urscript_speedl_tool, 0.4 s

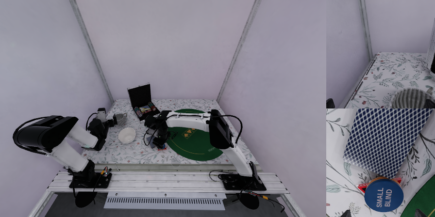R -16 601 356, -4 100 3, 52 -1 85, 68. L -413 510 531, -23 3 97, 97 9 22, 95. Camera 651, -1 64 77, 100 1 0

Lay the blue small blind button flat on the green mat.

speedl(in_tool([-0.002, 0.000, 0.020, 0.00, 0.00, 0.00]), a=5) # right
rq_move(72) # right
speedl(in_tool([0.000, 0.000, 0.000, 0.00, 0.00, 0.00]), a=5) # left
rq_move(0) # left
